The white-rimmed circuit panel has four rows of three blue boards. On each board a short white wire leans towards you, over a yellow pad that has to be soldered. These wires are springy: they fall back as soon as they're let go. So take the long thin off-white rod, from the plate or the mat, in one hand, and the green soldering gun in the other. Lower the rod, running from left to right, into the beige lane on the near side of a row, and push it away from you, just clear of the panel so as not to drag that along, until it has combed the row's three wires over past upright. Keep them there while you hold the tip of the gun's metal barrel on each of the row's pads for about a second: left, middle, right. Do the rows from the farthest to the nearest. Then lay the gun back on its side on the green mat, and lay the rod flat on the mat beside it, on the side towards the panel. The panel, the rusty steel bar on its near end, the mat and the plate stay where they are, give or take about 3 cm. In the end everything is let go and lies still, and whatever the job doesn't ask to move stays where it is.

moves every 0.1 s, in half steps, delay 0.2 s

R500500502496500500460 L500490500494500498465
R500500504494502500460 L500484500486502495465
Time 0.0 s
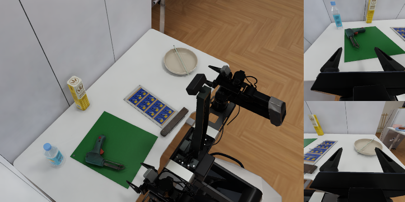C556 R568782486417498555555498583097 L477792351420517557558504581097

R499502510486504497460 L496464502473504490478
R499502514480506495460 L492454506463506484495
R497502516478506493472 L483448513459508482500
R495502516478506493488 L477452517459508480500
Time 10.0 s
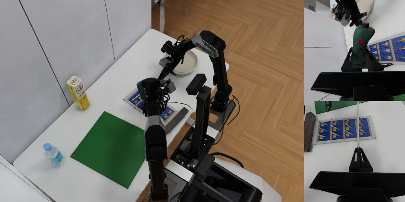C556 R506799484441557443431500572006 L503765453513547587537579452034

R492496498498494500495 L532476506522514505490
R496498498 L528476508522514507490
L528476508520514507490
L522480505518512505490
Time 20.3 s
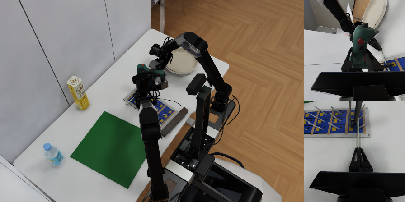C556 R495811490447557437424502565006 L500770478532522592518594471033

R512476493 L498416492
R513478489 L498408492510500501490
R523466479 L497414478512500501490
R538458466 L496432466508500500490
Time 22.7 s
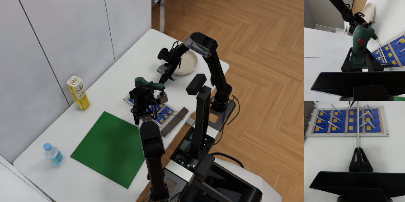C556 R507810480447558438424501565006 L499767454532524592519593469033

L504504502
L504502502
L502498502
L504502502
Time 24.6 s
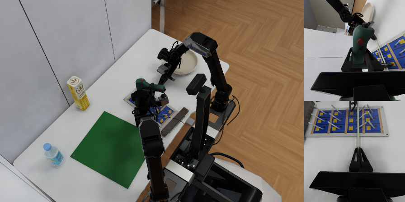C556 R507810480447558437424501565006 L500770454531523592518594471033

L525480525
L523492523
L517506519
L513510517
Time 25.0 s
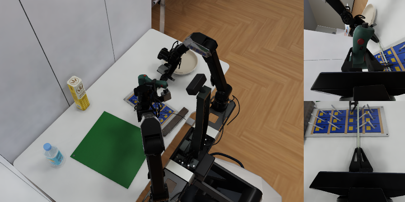C556 R507810480447558437424501565006 L503768458531523592518594470033

L509510511
L508510508
L504506504
L502504502
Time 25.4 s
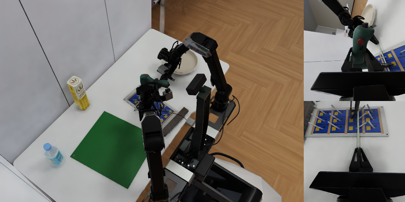C556 R507810480447558437424501565006 L505770461532523592518594471033

hold
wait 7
L504488502
L508476506
L515474515
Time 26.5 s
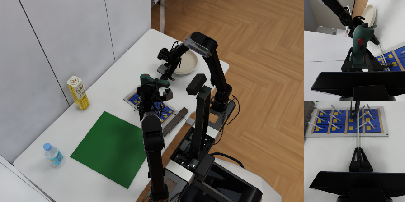C556 R507810480447558437424501565006 L505770462531522592518594471033

L521472523
L523482525
L521494523
L513508519
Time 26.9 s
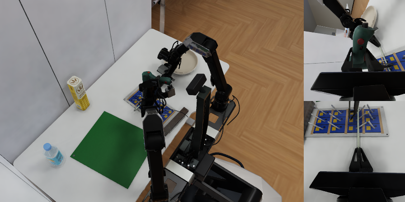C556 R507810480447558437424501565006 L508768465532523592518594470033

L509512515
L505512510
L506510508
L502506504
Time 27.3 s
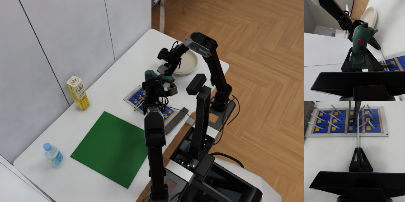C556 R507810480447558437424501565006 L511770468532524592518593470033

L500506502
L500504500
hold
hold
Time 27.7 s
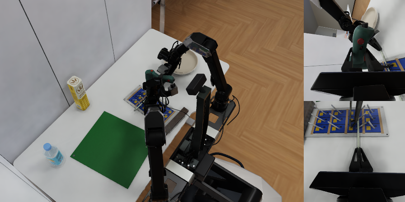C556 R507810480447558437424501565006 L512770469532522592518594472033

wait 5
L500484500
L500466500
R506490494 L498442496
R513480489 L498414492
R513478489 L498408492510500501490
R523466479 L497418478512500501490
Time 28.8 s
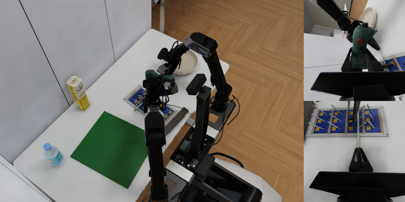C556 R507810480447558438424501565006 L512769468532527591518592466033

R538456466 L496438464508500500490
R532464472 L496456470
R536478468 L494458462506500500490
R547492459 L493466449
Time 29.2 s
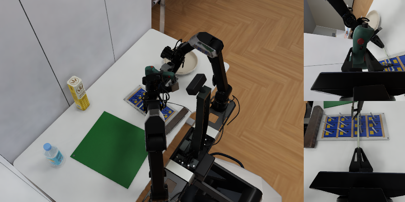C556 R511803477447557438424501566006 L512759465532525592518593469033

R559496447 L492472437
R559494447 L492470435508500500490
R553506455 L492470439508500500490
R546516461 L491472443508500502490
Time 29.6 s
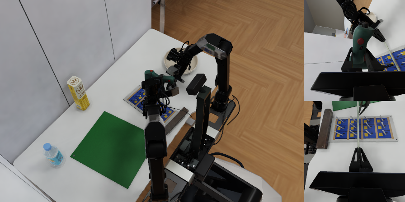C556 R520801469447557438425502566006 L511758456532526591519593467033

R527534476 L493480453508500502490
R515548487 L494486464510500501490
R500544502 L495492478508500500490
R493536510 L497496486
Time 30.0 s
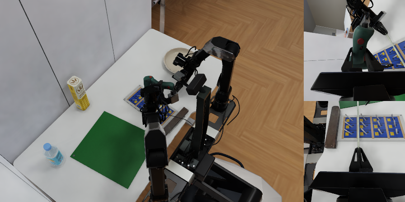C556 R527804463446557438424500565006 L510758447532525591518593468033

R475518523 L498500494
R462508534 L498504496506500500490
R458500538 L498518498
R464498532 L498528500
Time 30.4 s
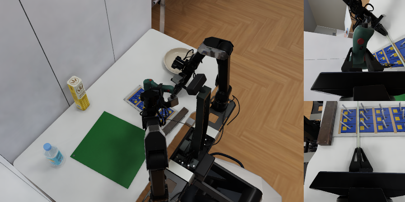C556 R525810465448558437424502565006 L510760445532524592518593469033

R477500521 L498526500
R487500511 L502520502
R496500504 L504512502
L504512502
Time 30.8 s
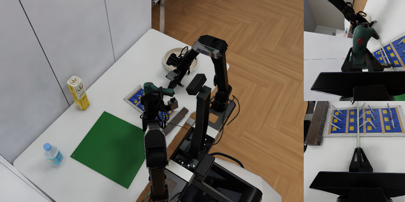C556 R519811470448558437424502565006 L510766444532524592518593469033

L504510500
L504506502
L504504502
hold
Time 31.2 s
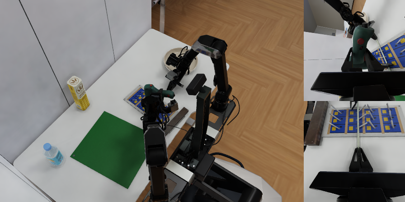C556 R518811470448558437424502565006 L511770444532524592518593469033

L502502502
L502506502
L502504500
hold
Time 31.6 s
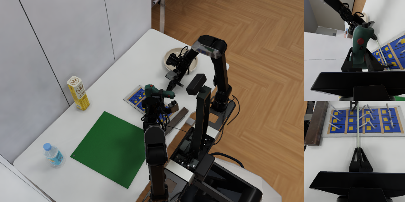C556 R518810470447558437424502565006 L511770445532522592518594471033

hold
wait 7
L504488506
L507476510
L515474519
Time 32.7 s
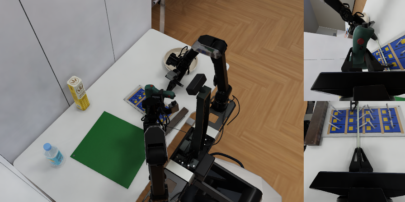C556 R518810470447558437424502565006 L511770444532522592518594472033

L519472525
L520480527
L519492525
L513506519
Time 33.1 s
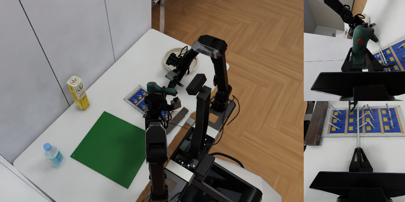C556 R518810470447558437424502565006 L514768448532523592518594470033

L511510517
L505510512
L504512508
L500506504
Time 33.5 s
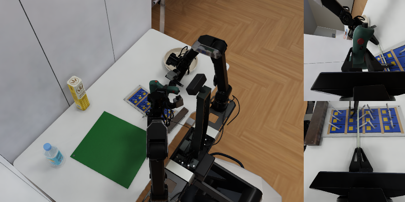C556 R518810470447558437424502565006 L517770451532523592518594470033

L500506502
hold
hold
hold
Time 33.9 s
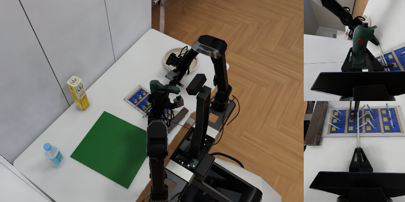C556 R518810470447558437424502565006 L518770452532521592518594472033

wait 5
L502486504
L504476508
L513472517
L521472523
L525480525
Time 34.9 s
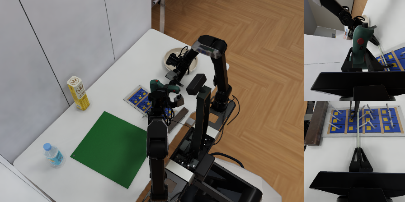C556 R518810470447558437424502565006 L518770452532523592518594470033

L521494523
L515508517
L511512515
L509510511
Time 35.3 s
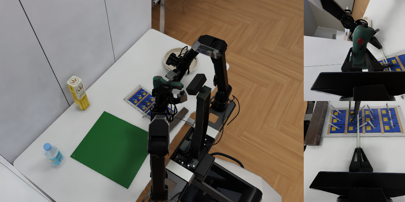C556 R518810470447558437424502565006 L521768456532523592518594470033

L508510508
L504506504
L500506502
hold
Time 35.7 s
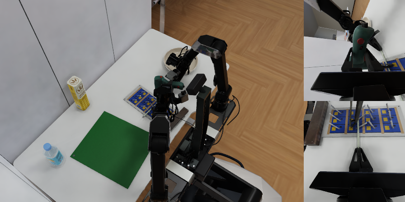C556 R518810470447558437424502565006 L523770459532522592518594472033

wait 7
R502500500 L500484500
L500466500
R508488494 L500442496
R515478489 L501414490
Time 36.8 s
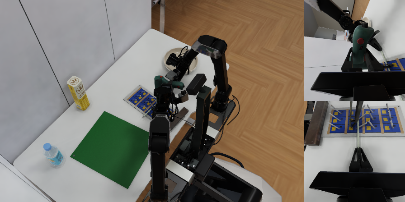C556 R518810470447558437424502565006 L523771459532523592518594470033

R513476489 L501410490510500501490
R523466479 L499420478510500501490
R536456468 L496440466506500500490
R528464474 L498456472
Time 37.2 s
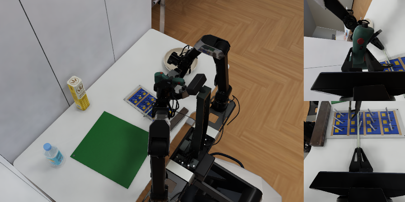C556 R520807469447557438424501566006 L523762458532525591518593469033

R534480468 L496458462508500500490
R547492459 L497470450506500500490
R559494447 L496474438
R559494447 L496472436508500500490
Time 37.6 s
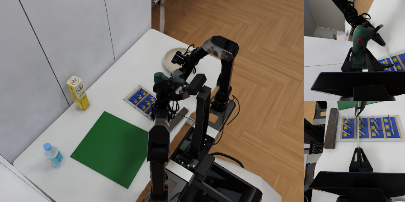C556 R526801463447557438425502566006 L523757452532525591518593468033

R553506455 L494474440508500500490
R544516461 L495476442508500500490
R527534476 L495482454508500500490
R517548487 L496488464508500500490
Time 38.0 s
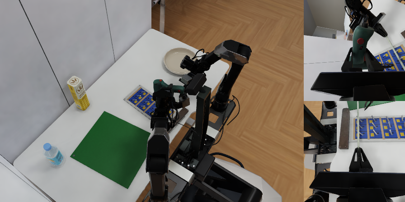C556 R535801455447557438425501566006 L522757442532525591518593468033

R502544500 L497494478506500500490
R494536508 L499498486
R475518523 L498502494
R462508534 L500508498
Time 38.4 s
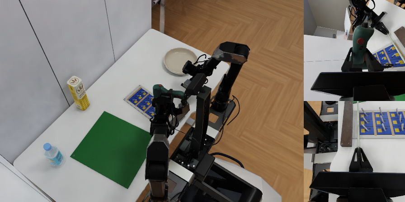C556 R539808453447557438424501565006 L521758436532525592518593469033

R458500538 L500520498
R464500532 L502530500
R477500521 L502528500
R487500511 L504522502
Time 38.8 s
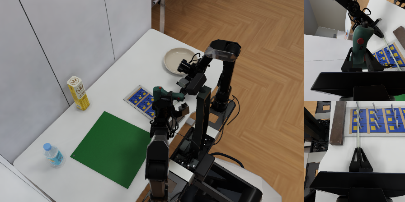C556 R533810457448558437424501565006 L521761435532523592518594470033

R496498504 L504516502
L506514502
L506510502
L506508502
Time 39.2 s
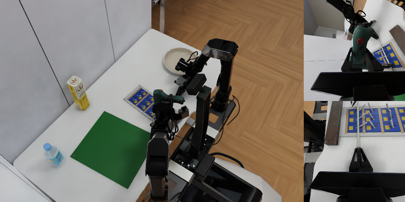C556 R530810460448558437424502565006 L522768435532524592518594470033

L506506502
L504504500
L504502500
L504504500
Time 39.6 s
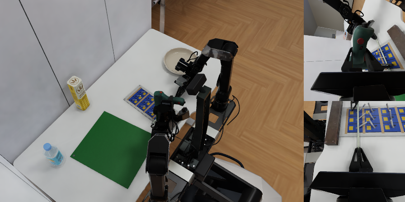C556 R530810460448558437424502565006 L523770435532524592518594470033

L504504502
hold
hold
hold
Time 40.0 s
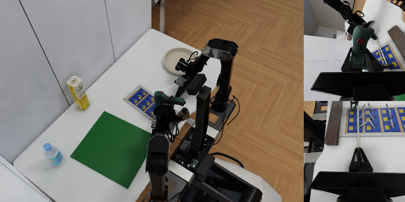C556 R530810460448558437424502565006 L523770435532522592518594471033

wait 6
L504488504
L506476508
L513474517
L519472523
L523484525
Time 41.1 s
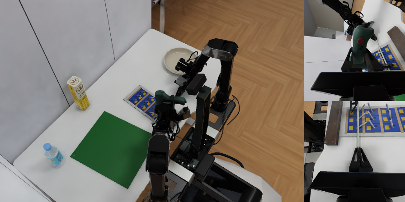C556 R530810460448558437424502565006 L524770436532524592517594470033

L521498523
L515512519
L511516515
L507516510
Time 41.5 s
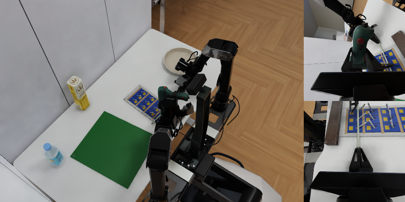C556 R530810460448558437424502565006 L528768440532523592517594470033

L504518506
L502510504
L500506502
L500506500
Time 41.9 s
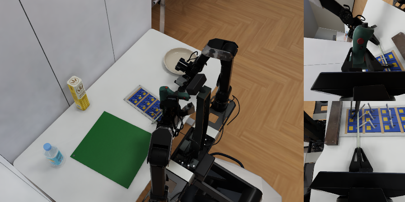C556 R530810460448558437424502565006 L529770442532522592517594471033

hold
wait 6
L502490502
L504478506
L513474515
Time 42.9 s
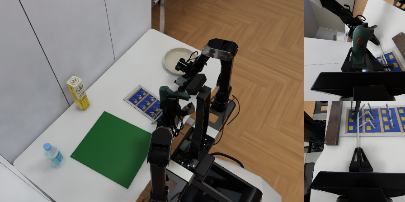C556 R530810460448558437424502565006 L529770442532522592517594472033

L519470523
L517474519506502498490
L515488517
L513498517
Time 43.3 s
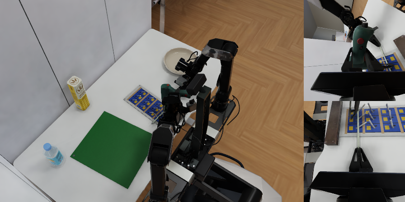C556 R530810460448558437424502565006 L531769444531524592517594469033

L511494515
L507496512
L507496510
L507498510
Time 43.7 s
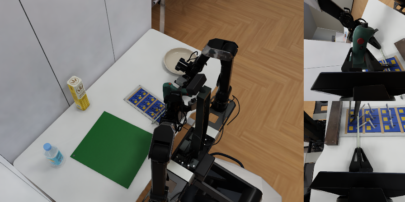C556 R530810460448558437424502565006 L534770447532524592517594469033

L506496508
L504498506
L504504504
L502506504
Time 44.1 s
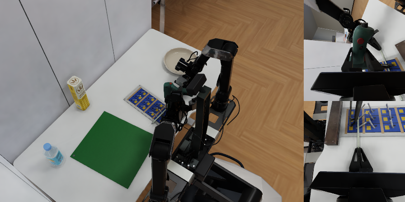C556 R530810460448558437424502565006 L535771448532523592518594470033

L502506502
hold
hold
hold
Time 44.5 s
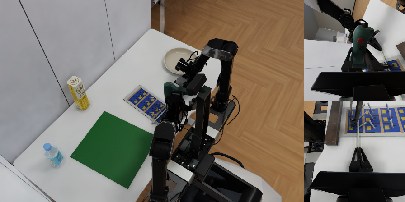C556 R530810460448558437424502565006 L535770448532521592518594472033

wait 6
L500484500
L500470500
L496444500498498500490
L492418500
L492406500506496496490
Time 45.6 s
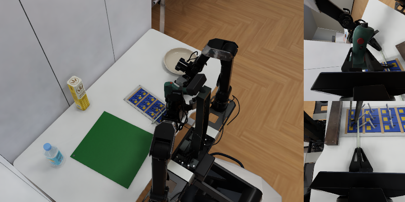C556 R530810460448558437424502565006 L535771449532524592518594470033

R502494496 L472416500498486492490
R504488494 L452438499486480491490
R513470487 L438460498483476491490
R517454483500502502495 L428472498483472489490
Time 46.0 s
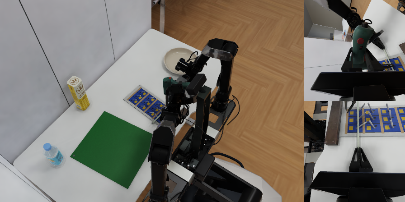C556 R531810460448558437424502565006 L533760449528530591521591463033

R508450474502508504495 L426490496479470489490
R498454472502512504495 L424496495477472489490
R482470467502514504495 L424500493479472491490
R472484464502520502495 L424506493479472491490
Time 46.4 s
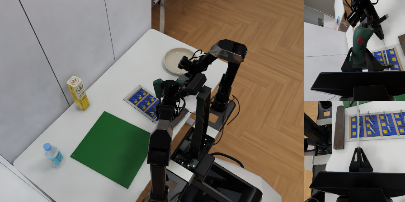C556 R532802457445558440428503569006 L520759449514544589535582454033

R464494462502520502495 L424514490477474491490
R464498460500520502495 L424514490477474491490
R462498460500520502495 L425516486479474491490
R462498460500520502495 L429518486479474491490
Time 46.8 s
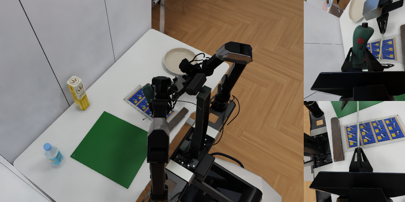C556 R525799452435558451441502581006 L507762447503558581549570448033

R462502460500520500495 L429522482479476491490
R460502462500522500495 L429522482479476491490
R460500462500522500495 L429524478479476491490
R458496459500520502495 L431524476479476491490
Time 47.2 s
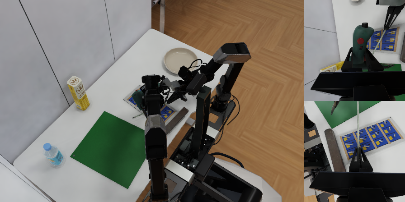C556 R517799446427558464457501590006 L493767443494571571562558447033

R456496459500520502495 L434526472479478491490
R456498459500522500495 L436528470479478491490
R456498461500524500495 L436530468480478493490
R456498461500522500495 L436530466480478493490
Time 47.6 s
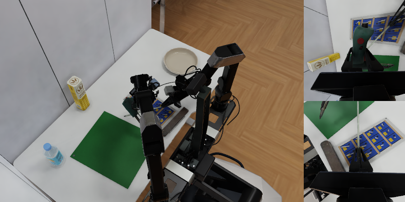C556 R509799441422559479474501597006 L481773438489581558573546449033

R458500461500522500495 L438528464479478491490
R456500461500524498495 L438528462479478491490
R456500461500524498495 L440530462481478491490
R456500461500524500495 L442532459481478491490
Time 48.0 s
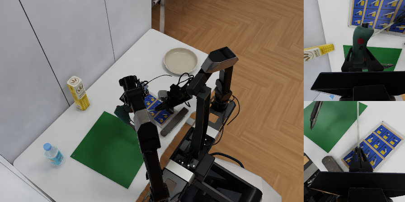C556 R501799435419559494492500600006 L470778431486589544581536454033

R456500461500524500495 L445532455479478491490
R456500461500524500495 L445530455479478491490
R456498461500524500495 L447532453481480491490
R456500463500524500495 L447532451481480491490
